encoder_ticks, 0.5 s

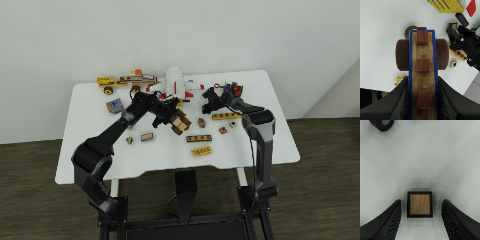R joints 9 128 -82 32 25 -55, 492 -171 21, 40 30 -86, 61 -79 1, 50. L joints -36 100 -86 -14 56 -65, 328 17 211, 20 -44 -88, 52 -71 47, 31. Camera -145 19 1007, 50 -3 -87, -7 -100 -1
2150,3506,1118,2413,2335,1426,50,1637,3188,1065,1883,2680,1313,31

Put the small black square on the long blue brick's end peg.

2152,3509,1115,2417,2339,1424,0,1637,3188,1065,1883,2680,1313,0
